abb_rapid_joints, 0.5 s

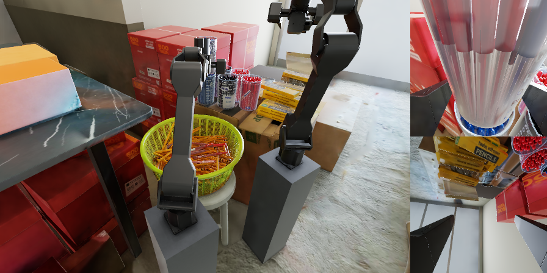R joints -33 77 98 -63 13 -170, 270 -423 366, 48 -58 -66, 76 65 -1, 86. L joints -37 135 105 14 1 0, 539 -215 182, 76 -60 -26, -62 -79 0, 83. Camera -289 312 499, 68 -43 -59, -53 -85 0
T_ROB_R: MoveAbsJ [-33.2,77.5,97.8,-62.5,12.6,-169.6], vmax, fine, tool0;
T_ROB_R: g_MoveTo 85.7;
T_ROB_L: MoveAbsJ [-37.4,134.5,105.2,14.1,1.0,0.0], vmax, fine, tool0;
T_ROB_L: g_MoveTo 82.7;

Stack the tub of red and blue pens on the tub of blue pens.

T_ROB_R: g_MoveTo 86.0;
T_ROB_L: MoveAbsJ [-37.3,134.9,104.0,15.9,1.3,0.1], vmax, fine, tool0;
T_ROB_L: g_MoveTo 77.5;
